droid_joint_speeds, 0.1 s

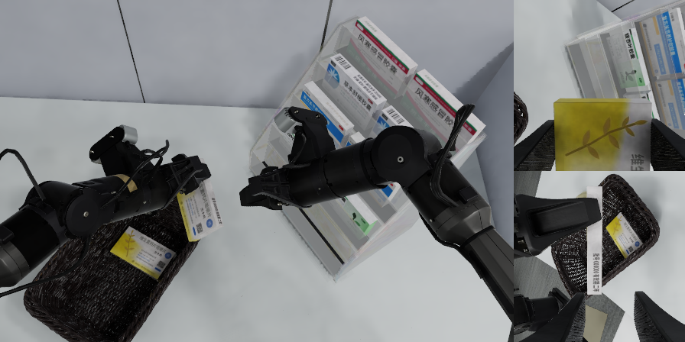R joints 27 86 -81 37 64 -1, 275 -29 320, 11 70 -71, 35 -69 -63, 35. L joints -31 79 -57 -22 26 -33, 326 75 268, 55 -52 -66, 13 -73 68, 61. Camera -20 -7 897, 50 -3 -86, 1 -100 4

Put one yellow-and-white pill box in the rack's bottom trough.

[0.03, 0.01, 0.01, 0.00, -0.05, 0.04, 0.64, 0.02, 0.04, -0.01, -0.24, -0.04, 0.25, 0.43]
